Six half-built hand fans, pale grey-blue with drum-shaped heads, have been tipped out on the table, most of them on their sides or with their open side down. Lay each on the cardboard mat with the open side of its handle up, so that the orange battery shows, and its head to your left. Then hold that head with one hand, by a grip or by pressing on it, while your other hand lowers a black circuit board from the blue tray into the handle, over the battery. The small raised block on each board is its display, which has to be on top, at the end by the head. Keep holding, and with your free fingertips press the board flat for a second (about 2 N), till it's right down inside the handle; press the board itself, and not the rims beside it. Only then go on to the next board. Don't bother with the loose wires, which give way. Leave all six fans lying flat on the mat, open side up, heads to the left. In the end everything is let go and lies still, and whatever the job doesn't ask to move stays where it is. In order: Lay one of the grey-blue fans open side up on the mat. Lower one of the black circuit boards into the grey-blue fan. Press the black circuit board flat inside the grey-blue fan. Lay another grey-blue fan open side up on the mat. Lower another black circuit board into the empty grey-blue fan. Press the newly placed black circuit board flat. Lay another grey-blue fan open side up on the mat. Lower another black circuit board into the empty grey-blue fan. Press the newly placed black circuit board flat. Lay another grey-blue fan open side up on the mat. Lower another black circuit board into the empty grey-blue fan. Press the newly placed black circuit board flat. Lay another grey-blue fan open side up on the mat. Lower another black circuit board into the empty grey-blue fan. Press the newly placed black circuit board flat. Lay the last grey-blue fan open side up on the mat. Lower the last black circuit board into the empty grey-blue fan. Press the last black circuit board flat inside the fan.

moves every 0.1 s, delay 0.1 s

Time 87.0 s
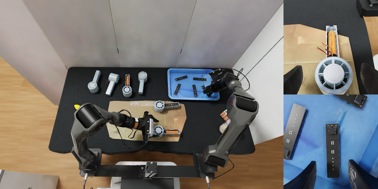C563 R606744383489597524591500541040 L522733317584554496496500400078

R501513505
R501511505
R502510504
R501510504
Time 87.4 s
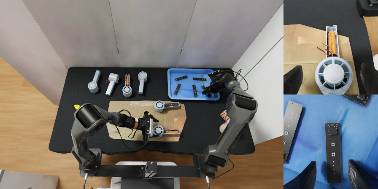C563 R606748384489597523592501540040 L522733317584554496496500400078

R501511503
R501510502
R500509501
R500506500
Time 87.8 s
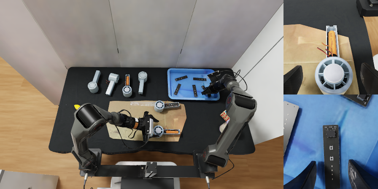C563 R606750384489597524592501540040 L522733317584554496496500400078

R500505500
R500505499
R500505499
R500504499
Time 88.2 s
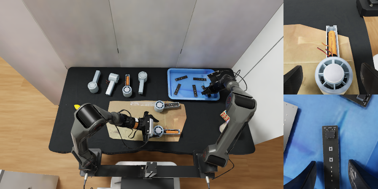C563 R606751385489596524592500540040 L522733317584554496496500400078

R500504499
R500502500
hold
hold
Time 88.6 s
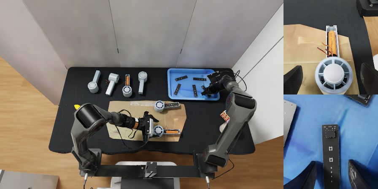C563 R606752384490596524592500540040 L522733317584554496496500400078

hold
hold
R499500500500501499474 L504514499501499499500
R499500500500501499474 L508527498501498498500
R500500500500501500487 L510533498
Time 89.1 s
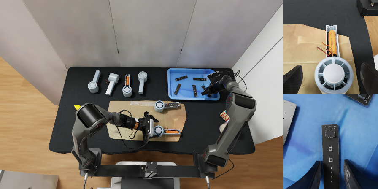C563 R607752385490596524592500540024 L522735317584554497496500400078

R500499499500500500495 L509532499
R500499499500500500495 L507522500
R500500499500500500495 L506513501
R500497499500500500505 L504505501
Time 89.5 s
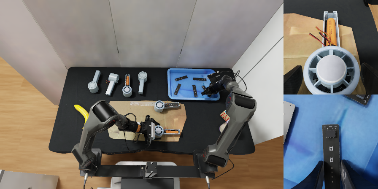C563 R607752385490596524592500539020 L525745317584554498497501400078

R500495499 L502501500
R496485497500498500500 L501500500500500499460
R493476494499496499500 L501500500500500499460
R483469487499491499500 L500500499500500499460
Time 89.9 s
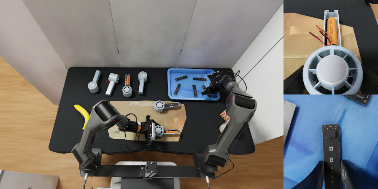C563 R607751384490596525592499540020 L525746317585553498498501400061

R474468481498487499500 L500500499500500500460
R472472479498486499500 L500500499499500500460
R470476476498484499500 L500500499499500500460
R469479474498483498500
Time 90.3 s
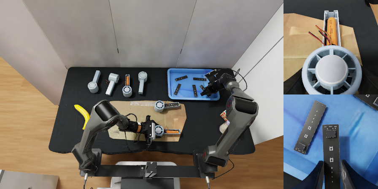C563 R600742379488597522587499550020 L525746317585553499498501400059

R468480473498483498500
R467484471498482499500 L500500500
R467486469497482499500 L500501500
R467489468497482500500
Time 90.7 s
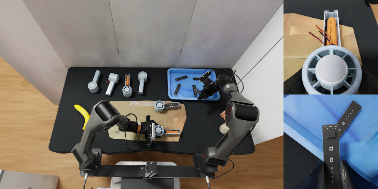C563 R591737372487597519578498563020 L525746317585553499498501400059

R467492468498483500500 L500502500
R468494467498483500500 L500502500
R468496467498483500500 L500503500
R468498467498483500500 L499503500
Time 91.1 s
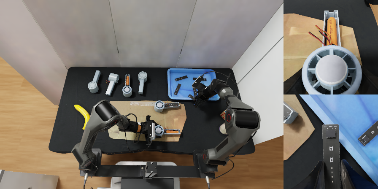C563 R579734360484598513563500577020 L525746317585552498498501400059

R468499467499483501500 L499503500
R468501467499483501500 L499503500
R477499478500488501500 L499503500
R477500479501489502500 L499503500
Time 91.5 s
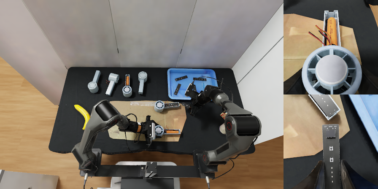C563 R570735349482598506548503588020 L526746317585552498498500400059

R475501477501488502500 L499503500
R470503472501485502500 L499502500
R478501480501489502500 L499502500
R479501480502489502500 L499502500
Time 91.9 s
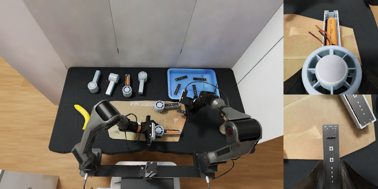C563 R563736341481598503537504593020 L526746317586552498498500400059

R476501476502488502500 L499502500
R472502470502486502500 L499502500
R479501479502490502500 L499502500
R482500481502491503500
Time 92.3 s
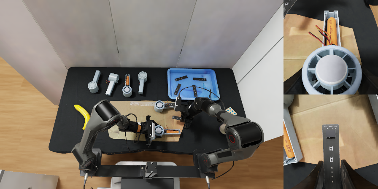C563 R555738332479598501522504597020 L526746317586552498498500400059

R483499482503491503500
R482499481503490503500
R484499483502491502500
R487499487502493502500
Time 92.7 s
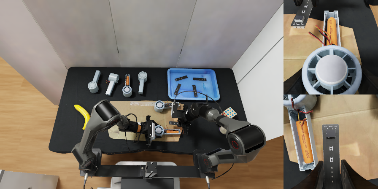C563 R551739325477597500512503599020 L526746317586552498498500400059

R490499491502495502500
R491498493502496502500
R492498494501496502500
R492497493501496502500
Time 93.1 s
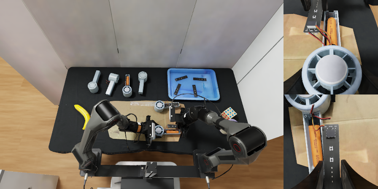C563 R548739322477597500506502600020 L526746317586552498498500400059

R492498493501496502500
R492498493502496501500
R493498495502497501500
R495497497
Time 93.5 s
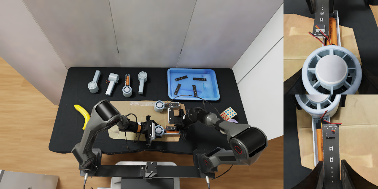C563 R546739319476597500502501600020 L526746317586552498498500400059

R498498499
R499498500
R499498501
R498498501
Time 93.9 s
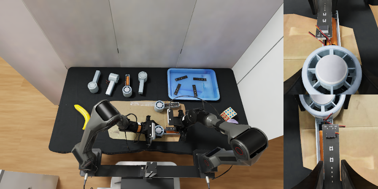C563 R546739318476597500501500600020 L526746317586552498498500400059

R498498501
R498498501
R499498501
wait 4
R498502498
R497504496
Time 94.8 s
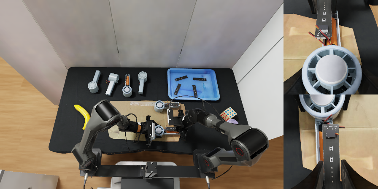C563 R546738319476597501501500600020 L526746317586552498498500400059

R497506494500501500500
R498507494
R498508493
R498509494499502499500
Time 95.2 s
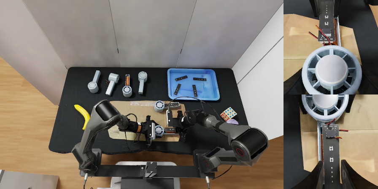C563 R545739318475597502500499600020 L526746317586552498498500400059

R499508494
R500508496
R501507497
R501507497
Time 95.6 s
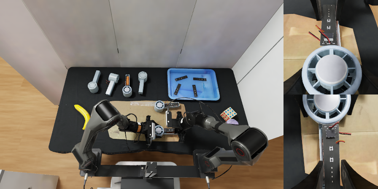C563 R543740317475597503502498600020 L526746317586552498498500400059

R502506496
R502505496
R502505496
R502505497
R502504497
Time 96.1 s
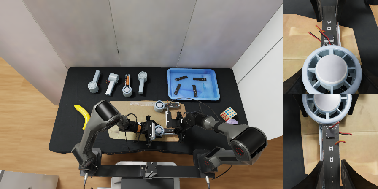C563 R543741317476597502502498600020 L526746317586552498498500400059

R501503498
hold
hold
hold
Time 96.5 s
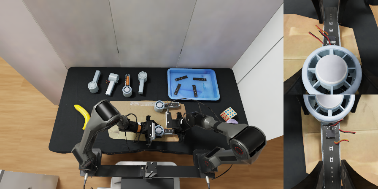C563 R544742316476597501502499600020 L526746317586552498498500400059

hold
hold
R499501500500501501500
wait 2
R500500500500500500514
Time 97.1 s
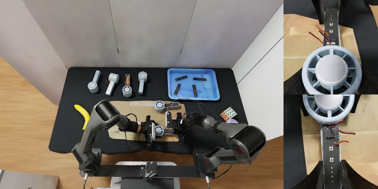C563 R544742316476597501504499600020 L526746317586552498498500400059

R500500500501499500511
R501500500500499500506
hold
hold
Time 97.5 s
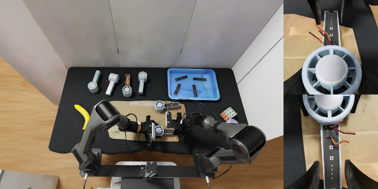C563 R544742316476597502503499600030 L526746317586552498498500400059

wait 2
R500499500
R500497499
R500494499
R500493500
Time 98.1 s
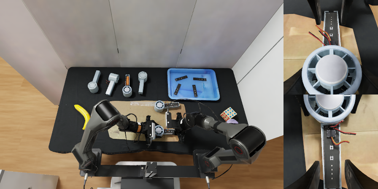C563 R544742316476597501502499600030 L526746317586552498498500400059

R499492501
R499493503
R498494504
R499495504
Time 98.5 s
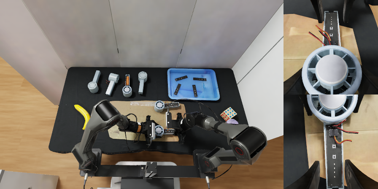C563 R544741315476597500503501600030 L526746317586552498498500400059

R499495504
R499495503
R499496503
R499498502501500500470
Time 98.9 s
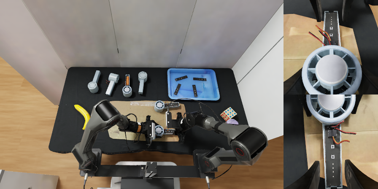C563 R544741316475597501502500600030 L526746317586552498498500400059

R499499501501500500470
R500501500501500500484
R500503500
R500505500
